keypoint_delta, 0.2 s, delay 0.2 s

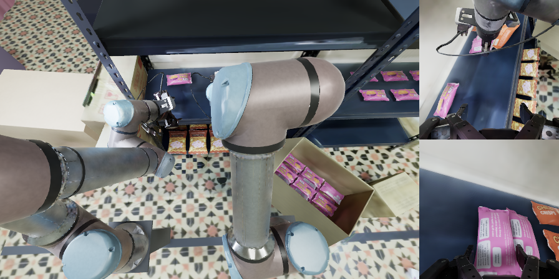R 108 721 614, 26 73 63, 94 -34 2, 71. L -137 641 447, 38 73 57, 31 47 -82, 88. Camera 747, 1 90 43, 100 -1 0

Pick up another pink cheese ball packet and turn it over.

R503501502547482500451517498 L500500500
